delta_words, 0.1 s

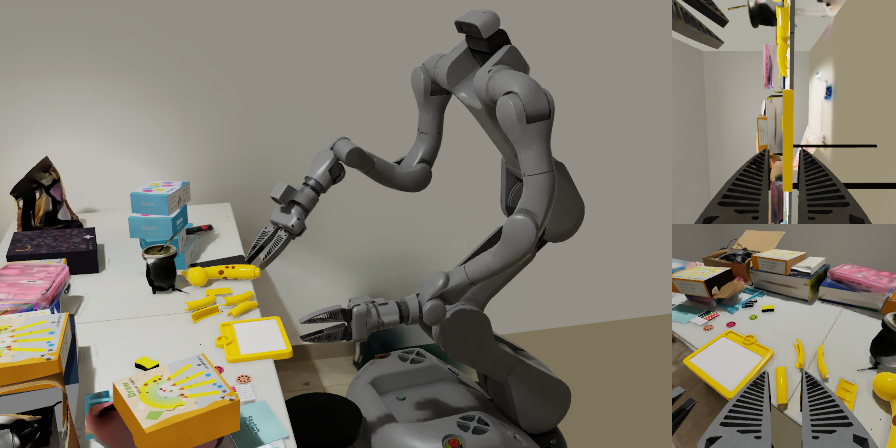R -207 756 1788, -56 60 -57, -72 0 70, 42. L -74 871 1629, -94 1 -35, 1 100 0, 38. Base. Camera 881, 0 34 94, 100 0 0

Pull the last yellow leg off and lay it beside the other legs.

done
